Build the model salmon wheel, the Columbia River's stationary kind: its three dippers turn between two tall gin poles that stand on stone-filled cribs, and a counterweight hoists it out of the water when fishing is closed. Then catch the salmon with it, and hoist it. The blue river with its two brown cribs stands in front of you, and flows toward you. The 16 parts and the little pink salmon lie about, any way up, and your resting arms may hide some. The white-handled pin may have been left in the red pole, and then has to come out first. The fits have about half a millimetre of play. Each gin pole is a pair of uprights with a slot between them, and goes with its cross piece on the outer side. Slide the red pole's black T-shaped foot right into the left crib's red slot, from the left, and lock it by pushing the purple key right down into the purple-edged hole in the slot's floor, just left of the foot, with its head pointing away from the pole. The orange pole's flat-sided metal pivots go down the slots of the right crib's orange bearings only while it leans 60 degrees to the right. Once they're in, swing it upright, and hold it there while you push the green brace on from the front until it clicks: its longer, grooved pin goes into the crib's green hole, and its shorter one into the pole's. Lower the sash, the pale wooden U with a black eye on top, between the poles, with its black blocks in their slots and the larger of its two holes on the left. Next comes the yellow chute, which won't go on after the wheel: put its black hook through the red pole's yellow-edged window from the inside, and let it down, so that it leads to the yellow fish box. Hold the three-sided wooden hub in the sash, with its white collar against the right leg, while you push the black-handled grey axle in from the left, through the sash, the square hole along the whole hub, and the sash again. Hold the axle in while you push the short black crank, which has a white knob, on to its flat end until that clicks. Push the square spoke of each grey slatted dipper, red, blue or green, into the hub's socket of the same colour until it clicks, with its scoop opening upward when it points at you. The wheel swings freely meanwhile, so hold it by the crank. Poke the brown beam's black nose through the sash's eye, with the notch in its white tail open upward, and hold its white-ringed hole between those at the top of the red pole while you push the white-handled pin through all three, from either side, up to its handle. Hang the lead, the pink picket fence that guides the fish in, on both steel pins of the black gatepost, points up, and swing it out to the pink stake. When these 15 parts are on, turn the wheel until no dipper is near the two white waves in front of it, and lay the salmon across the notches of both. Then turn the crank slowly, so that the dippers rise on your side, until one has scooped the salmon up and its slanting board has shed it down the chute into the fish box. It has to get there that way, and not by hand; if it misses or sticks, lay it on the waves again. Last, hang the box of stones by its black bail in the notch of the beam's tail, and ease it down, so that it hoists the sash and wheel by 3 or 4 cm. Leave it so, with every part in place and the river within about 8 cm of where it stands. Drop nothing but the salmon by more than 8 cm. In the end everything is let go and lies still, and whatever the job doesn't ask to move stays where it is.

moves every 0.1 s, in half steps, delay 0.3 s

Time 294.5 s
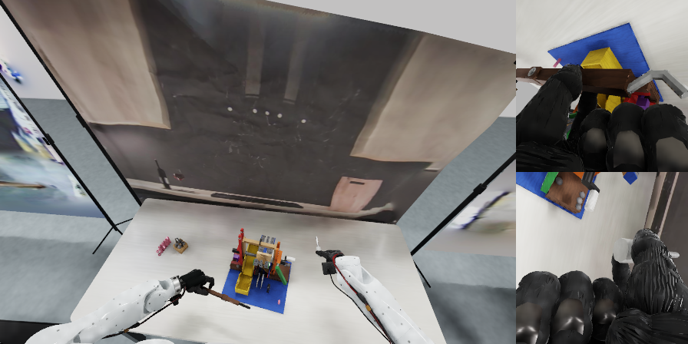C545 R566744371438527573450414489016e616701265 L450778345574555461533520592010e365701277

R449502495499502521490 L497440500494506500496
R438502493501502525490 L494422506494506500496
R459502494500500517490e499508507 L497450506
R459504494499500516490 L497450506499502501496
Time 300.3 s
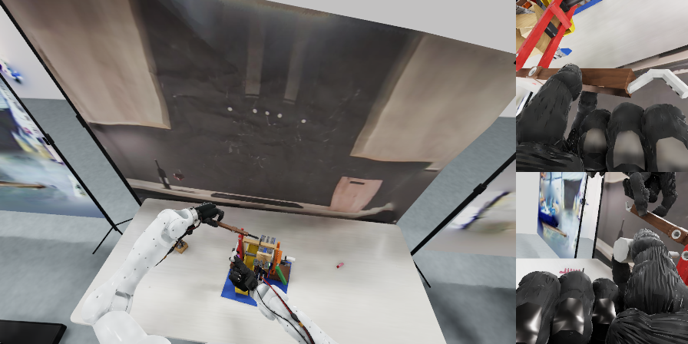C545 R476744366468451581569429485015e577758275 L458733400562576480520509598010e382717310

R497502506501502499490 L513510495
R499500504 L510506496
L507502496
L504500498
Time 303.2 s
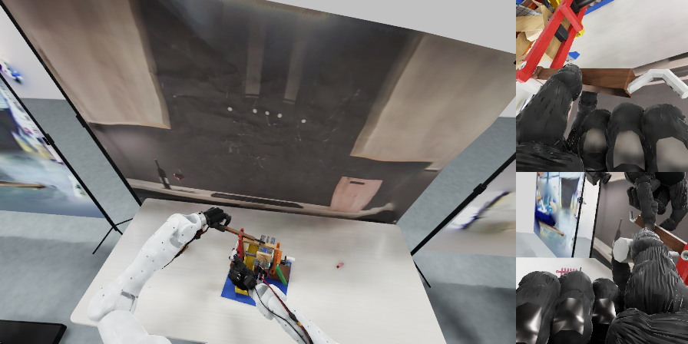C545 R476745367469451581568429483015e576758276 L466738398562576479521510597010e384719311

R503498511
R503498511
R502498513
R505498513
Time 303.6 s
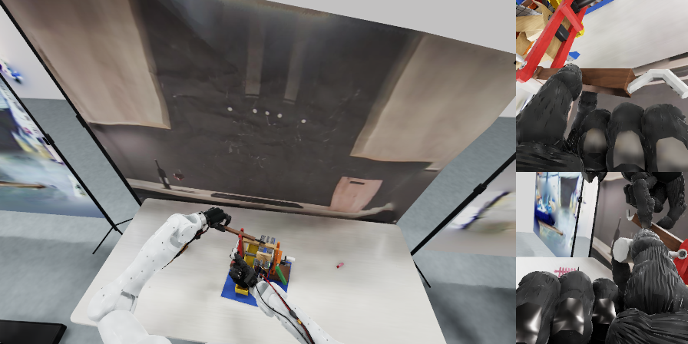C545 R476745369469451581568429483015e576758277 L466738398562576479521510597010e384719311

R506498514
R507500518
R509500520
R500500500500500500490
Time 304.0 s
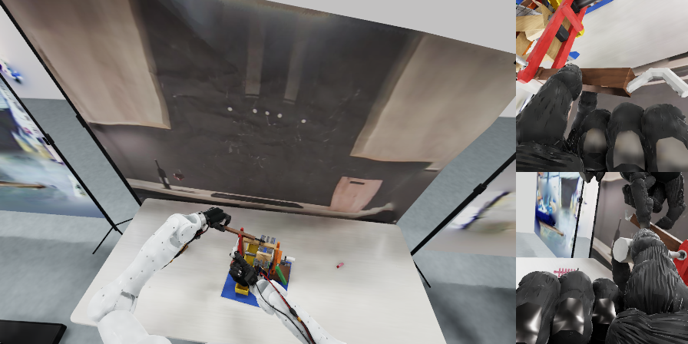C545 R476745371468451581569429484015e575758278 L466738398562575479521510597010e384719311

R500500500500500500490
hold
R503500506
R501500501
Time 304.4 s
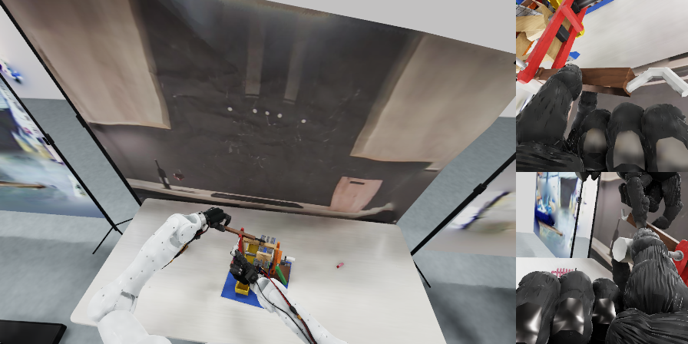C545 R477745372468451581568429484015e575758279 L466738398562575479521510597010e384719311

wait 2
R503500503499496501491
R506500503500494503491
R507500507
R506502508
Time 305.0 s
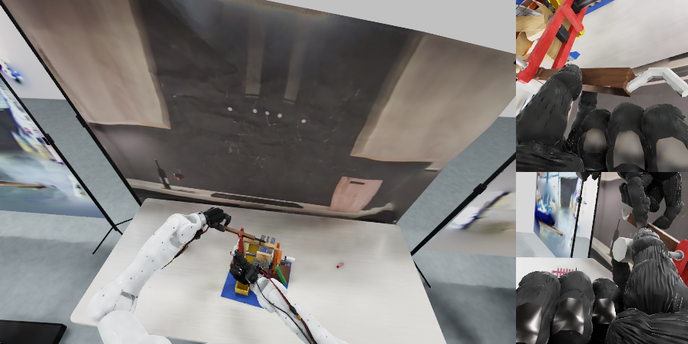C545 R477745372468451581569429484015e575758279 L466738398562575479521510597010e384719311

R504500510 L501500501500502500496
R503500511
R505500513
R505500513
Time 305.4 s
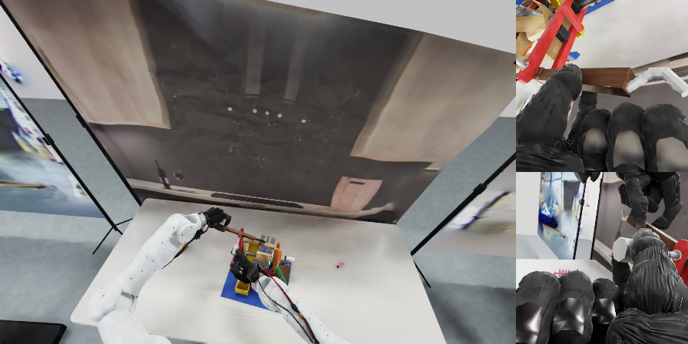C545 R477745373467450580570430485015e576757279 L466738398562575479521510597010e384719311

R505500515 L499500501499502499496
R505500515
R505500515 L500500503
R505500515
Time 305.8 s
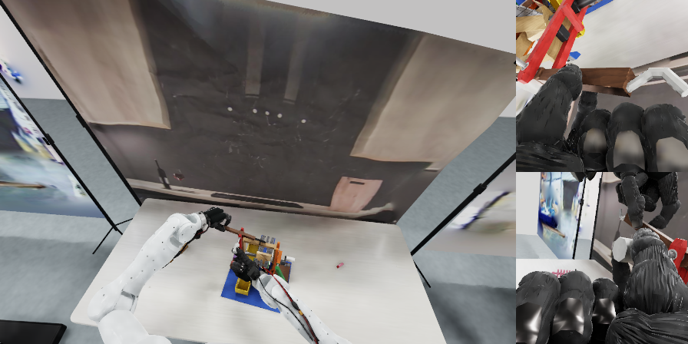C545 R478745375467450580570430485015e576757280 L466738398562575478522510597010e385719312

R505500515 L500498500500502500496
R505500515
R505500515 L501500501
R505500515
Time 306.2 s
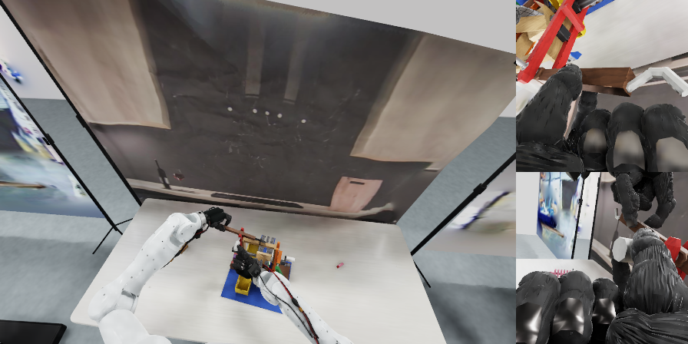C545 R479745378467450580570430485015e575757282 L466738398562575477523510597010e385719312

R505500515 L501500501499502501496
R505500515
R503500511
R503500506
